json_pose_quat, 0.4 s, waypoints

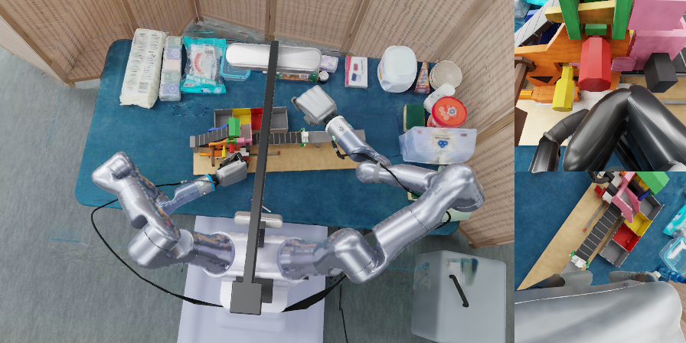R 430 -104 291, 6 28 -96, 69 68 24, 20, tips -11 101 115, -23 126 133, -28 81 85, -45 82 78, -63 85 73. L 338 109 71, 70 10 -70, 14 -99 0, 22, tips -5 93 118, 14 117 145, 16 84 79, 34 89 74, 51 87 66. Camera -70 -10 1304, 29 3 -96, 9 -100 0
{"right": {"position": [0.430, -0.104, 0.291], "rotation": [0.025, -0.373, -0.916, -0.144], "gripper": 0.020, "thumb": [-0.011, 0.101, 0.115], "index": [-0.023, 0.126, 0.133], "middle": [-0.028, 0.081, 0.085], "ring": [-0.045, 0.082, 0.078], "little": [-0.063, 0.085, 0.073]}, "left": {"position": [0.338, 0.109, 0.071], "rotation": [0.028, -0.920, -0.067, -0.384], "gripper": 0.022, "thumb": [-0.005, 0.093, 0.118], "index": [0.014, 0.117, 0.145], "middle": [0.016, 0.084, 0.079], "ring": [0.034, 0.089, 0.074], "little": [0.051, 0.087, 0.066]}}

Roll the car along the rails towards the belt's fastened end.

{"right": {"rotation": [0.026, -0.373, -0.916, -0.144], "gripper": 0.025, "thumb": [-0.010, 0.101, 0.114], "index": [-0.023, 0.125, 0.133]}, "left": {"position": [0.336, 0.121, 0.071], "rotation": [0.029, -0.920, -0.068, -0.385], "gripper": 0.019, "thumb": [-0.005, 0.093, 0.119], "index": [0.014, 0.118, 0.145]}}
